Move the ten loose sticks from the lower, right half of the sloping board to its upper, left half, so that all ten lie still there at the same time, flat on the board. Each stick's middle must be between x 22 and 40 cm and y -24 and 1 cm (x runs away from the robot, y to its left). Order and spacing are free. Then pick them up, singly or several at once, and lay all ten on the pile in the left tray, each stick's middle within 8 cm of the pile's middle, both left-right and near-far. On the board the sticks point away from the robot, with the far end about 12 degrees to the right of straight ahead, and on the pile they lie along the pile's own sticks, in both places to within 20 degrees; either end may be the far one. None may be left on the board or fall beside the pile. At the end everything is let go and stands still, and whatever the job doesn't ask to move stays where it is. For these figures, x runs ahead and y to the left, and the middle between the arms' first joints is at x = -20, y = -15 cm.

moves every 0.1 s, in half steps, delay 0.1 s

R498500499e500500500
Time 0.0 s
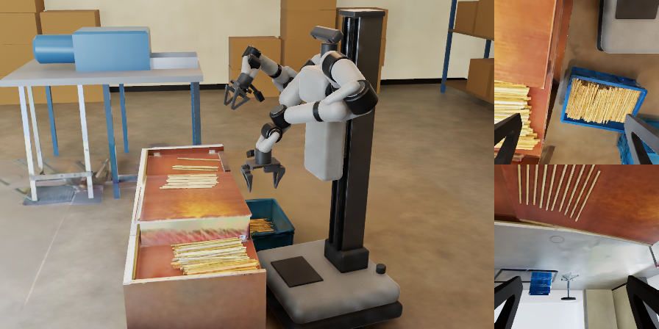C520 R481624764448583478535497406089e550617831 L512670661500600501594500534089e581583627

R494496500498500499500e494500500 L504502508
R485494501494502498500e492500499 L504502506
R475490504492502499500e487500500 L501502504
R466486507489504500500e484500498 L501502504
R459488506485506499500e479502499 L502502505
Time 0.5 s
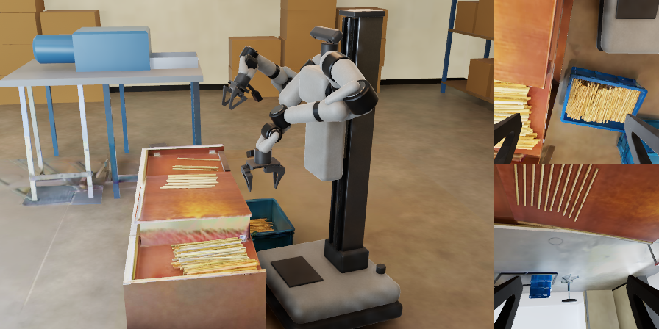C520 R478624764450583476534493406089e549617831 L512670661500600501594500534089e581583627

R455488507484506496500e477502498 L501502504
R448486509482508496500e474502497
R443488511482508498500e471502498
R438490511480510497500e470502495
R434494512479510494500e468500495
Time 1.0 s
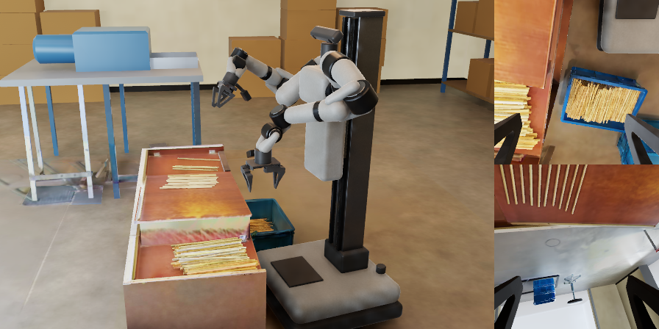C520 R466625766453582467527478406089e543618830 L512670661500600501594500534089e581583627

R431498513479510492500e463498495
R429502512481510493500e462498494
R431506509481508493500e460496492
R431510507482508491500e460494492
R433518508483508489500e461492490
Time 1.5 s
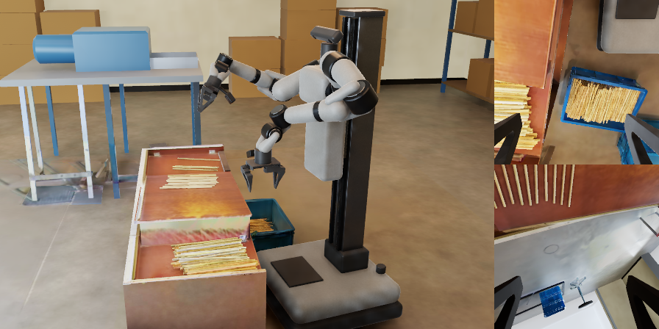C520 R450629769458580456517460410089e534618829 L512670661500600501594500534089e581583627

R435524504484508490500e461490490
R440530501486508491500e462490488
R445536499491508490500e462486488
R450542497493506489500e461484486
R457546495494504487500e461482486
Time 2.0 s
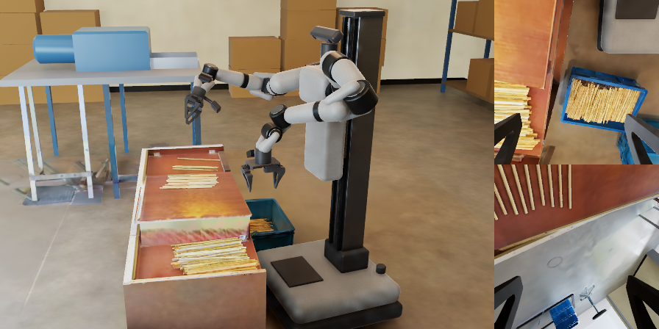C520 R437642769466580450506449414089e525616826 L512670662500600501594500534089e581583627

R464546493496502488500e463480484
R472548494500502489500e465476485
R481550495502500488500e468476484
R487552500506500489500e469474485
R493552502508498490500e472474483
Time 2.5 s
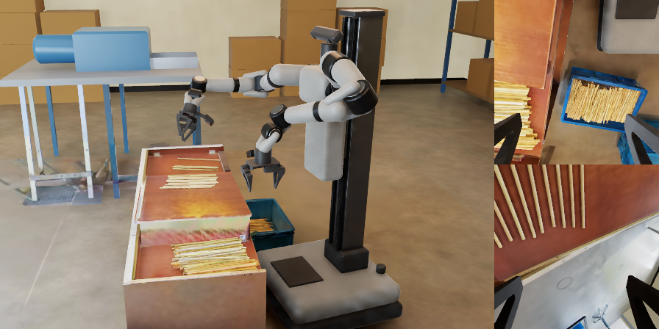C520 R433660767478584450498449414089e517612822 L512670662500600501594500534089e581583627

R499550504508498490500e474472484
R504548512510498491500e478470485
R510544514511496493500e481470487
R510540519513494494500e481472487
R513536524515494495500e484472486
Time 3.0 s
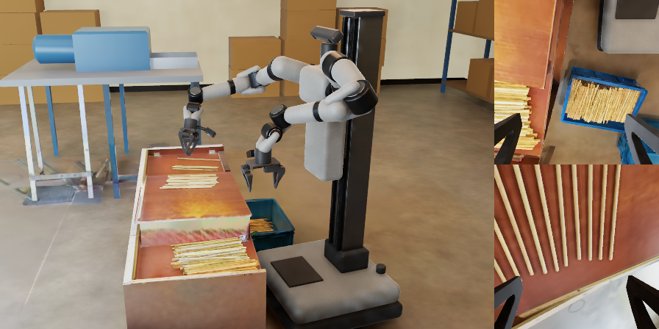C520 R437677769490590457497457410089e512606819 L512670662500600501594500534089e581583627

R514530526515494495500e485474488
R512524530512496496500e489474490
R511520534512496496500e491476490
R512516532512496496500e493478491
R509512529511496498500e495480492
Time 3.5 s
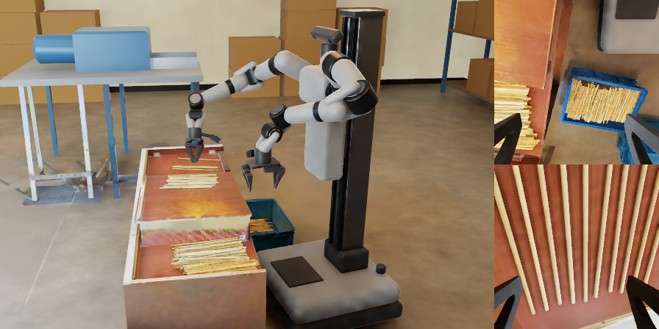C520 R444688776500595468499468405089e509601816 L512670662500600501594500534089e581583627

R507508526509496499500e496482494
R504504523508496501500e497486497
R498498518506498502500e499488497
R493496512e499492497
R492494510e498494499
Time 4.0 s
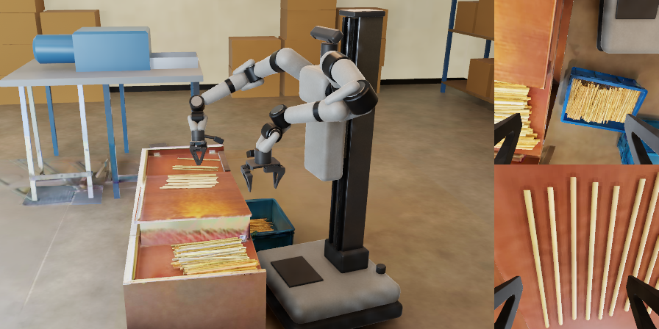C520 R448691781503597475503475403089e508598815 L512670662500600501594500534089e581583627

R492494505
R492494504
R492492504
R492492504
R494494504
R497498503
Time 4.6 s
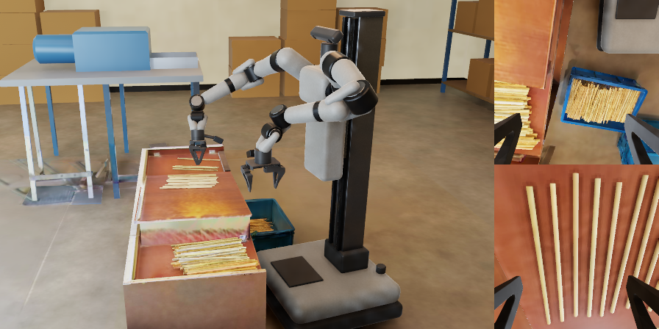C520 R447691781502597475503475403089e508598814 L512670662500600501594500534089e581583627

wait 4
R487512500
R477526498
R476536491
R489540483
R498540489500498494500
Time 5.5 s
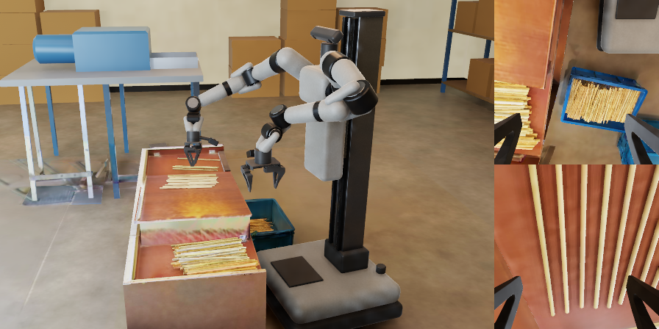C520 R441694782500597476502476403089e505602811 L512670662500600501594500534089e581583627

R499530491
R495522490
R501520492
R507522494
R510522495
